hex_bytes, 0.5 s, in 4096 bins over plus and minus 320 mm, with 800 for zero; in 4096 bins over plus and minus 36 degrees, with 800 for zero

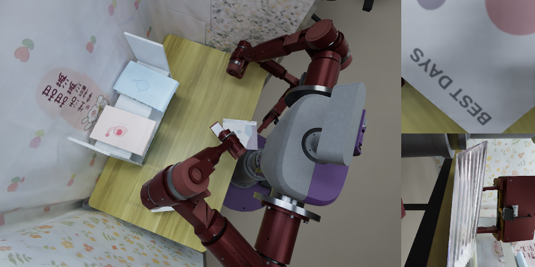R 313 1028 269, -64 0 -77, 0 -100 0, 92. L 124 1021 196, 13 99 11, 60 1 -80, 92. Camera 1043, 0 97 23, 100 0 0

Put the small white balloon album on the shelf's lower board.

80080080080080080000081A7FA6C780B804807000
